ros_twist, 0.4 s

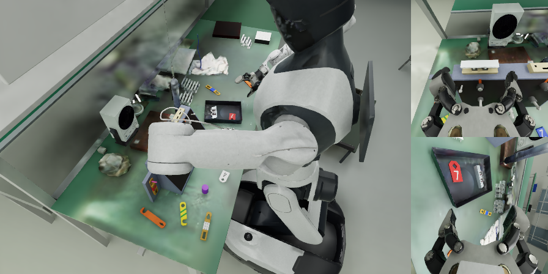R 281 -380 139, 58 54 -61, 68 9 73, 111. L 435 196 240, 91 6 -40, 7 -100 0, 113. Camera 48 628 995, 26 -56 -79, -91 -41 0

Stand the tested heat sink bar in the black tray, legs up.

right_twist: {linear: {x: 0.000, y: 0.000, z: 0.000}, angular: {x: 0.00, y: 0.00, z: 0.00}}
right_gripper: {position: 0.111}
left_twist: {linear: {x: 0.036, y: 0.003, z: -0.012}, angular: {x: 0.00, y: 0.00, z: 0.00}}
left_gripper: {position: 0.113}
